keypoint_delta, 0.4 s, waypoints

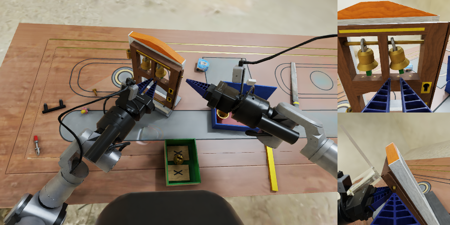R 106 463 335, -85 0 53, 46 50 74, 0. L -7 517 363, 52 1 85, 85 0 -52, 18. Camera 723, 8 90 43, 100 -9 0

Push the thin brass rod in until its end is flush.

R500500500 L506501496498498501506498497
